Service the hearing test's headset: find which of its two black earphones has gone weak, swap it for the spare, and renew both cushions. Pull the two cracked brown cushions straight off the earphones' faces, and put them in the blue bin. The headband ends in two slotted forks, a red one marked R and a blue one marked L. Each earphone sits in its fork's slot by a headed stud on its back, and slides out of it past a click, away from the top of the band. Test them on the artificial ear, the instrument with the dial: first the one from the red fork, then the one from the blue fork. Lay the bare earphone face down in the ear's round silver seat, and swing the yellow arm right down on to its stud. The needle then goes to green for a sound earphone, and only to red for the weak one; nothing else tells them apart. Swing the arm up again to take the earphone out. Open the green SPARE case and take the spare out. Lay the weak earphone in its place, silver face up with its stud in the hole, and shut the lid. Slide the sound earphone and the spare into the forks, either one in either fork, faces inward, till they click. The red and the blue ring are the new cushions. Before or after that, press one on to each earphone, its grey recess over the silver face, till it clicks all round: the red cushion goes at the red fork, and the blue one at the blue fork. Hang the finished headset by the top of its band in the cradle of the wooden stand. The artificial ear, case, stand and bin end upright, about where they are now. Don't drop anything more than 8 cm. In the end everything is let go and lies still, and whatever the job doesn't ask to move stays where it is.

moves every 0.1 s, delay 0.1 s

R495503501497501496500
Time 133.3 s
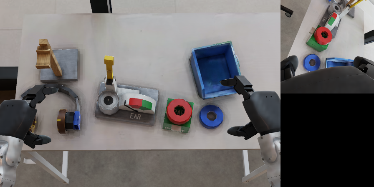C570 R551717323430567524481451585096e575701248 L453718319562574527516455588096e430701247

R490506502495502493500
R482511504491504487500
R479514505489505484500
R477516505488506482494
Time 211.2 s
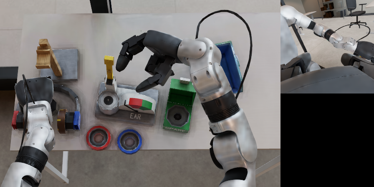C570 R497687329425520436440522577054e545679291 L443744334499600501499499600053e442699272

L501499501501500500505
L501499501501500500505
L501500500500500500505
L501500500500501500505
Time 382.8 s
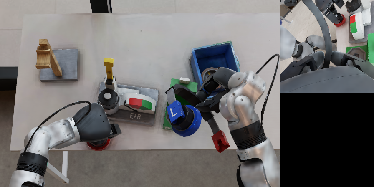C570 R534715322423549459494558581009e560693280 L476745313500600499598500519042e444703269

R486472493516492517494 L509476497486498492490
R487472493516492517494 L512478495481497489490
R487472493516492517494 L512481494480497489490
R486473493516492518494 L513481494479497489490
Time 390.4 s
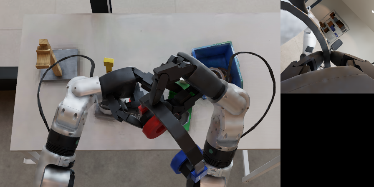C570 R507660305424499435460422548009e536705279 L507682309560485421578489561042e458699280

L499485500
L499487500
R500502501 L499489499501501497490
R500503501 L500490498502502497490
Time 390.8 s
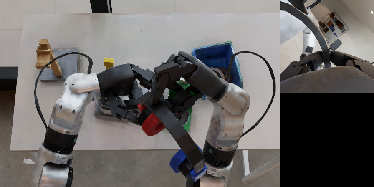C570 R507659305424499435461421547009e536704279 L506681309561485422578492562042e458698281

R500503501 L500490498502501497490
R500504501 L500491498502501497490
R500504501 L500491498502502497490
R500504501 L500492498502502497490
R500505501 L500493498502501497490
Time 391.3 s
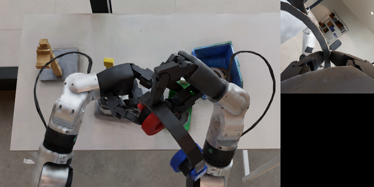C570 R507658305424499435462420546009e536704279 L506680309561485422578491562042e458698281

R500507502498500498494 L500495498
R501507502497500498494 L500496498
R501508503497500498494 L500497498
R500509503496500498494 L500498498
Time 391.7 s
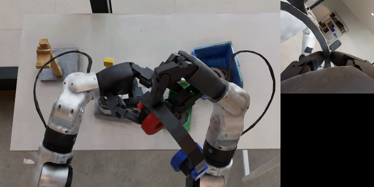C570 R507657305424499435463419545009e536704279 L506679309560484422578490562042e458697281

R500509504496500497494
R500509504496500497494
R501510504496500497494
R501510504496500497494
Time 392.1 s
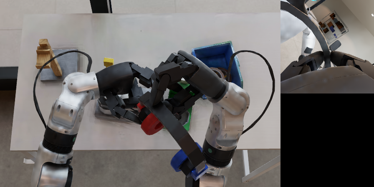C570 R507657304425499434463418544009e536704280 L506679309560484422578489562042e458697281

R501510504496500497494
R501510505495501497494
R500510505495501496494
R500510505495501496494 L500504501
R501511505496501496494 L499507502
R501511505496501497494 L499508503
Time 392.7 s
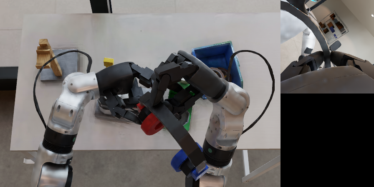C570 R507657304425498434463418544009e536704279 L506679309560485421578487561042e458698281

R501510505496501497494 L499510504
R500510504496501497494 L499512505498499502490
R500509504496501497494 L498514506497499503490
R500509504497501497494 L499514506497499503490
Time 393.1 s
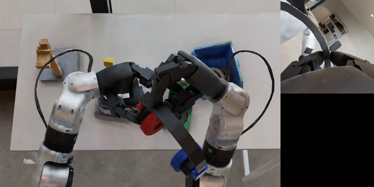C570 R507658305425498434463419545009e536704279 L506680309558485420579485559042e458698281

R500507503497501497494 L499512505497498503490
R501506503498501497494 L500511505497497504490
R501505502498501498494 L500510505496497504490
R500505503 L500510505496497504490
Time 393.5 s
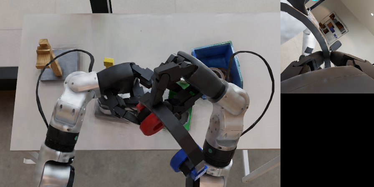C570 R507658305425498434462420546009e536704279 L506680309557485419579484559042e458698281

R500505503 L500510505496497504490
R500504502 L500508504497497504490
R500503501 L499507503497498503490
L499505502498498502490
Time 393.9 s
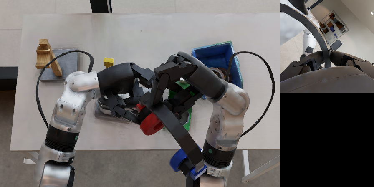C570 R507660306424498435461421548009e536705279 L506682310558485420579487560042e458698281

L499504502
L499503502
L499502501
L500502501
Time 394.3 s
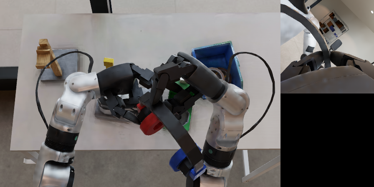C570 R507660306424498435461422548009e536705279 L506682310558484420579488560042e458698281

hold
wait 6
L499500501500500500509
L499500501
L498500502500500500516
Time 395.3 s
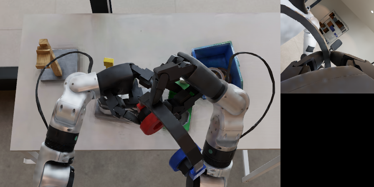C570 R507660306424498435460422548009e536705279 L506683310559484421579488561043e458698281

L498500503500500500516
L498499501500501500511
L500497499501501499508
L501496498502502499507
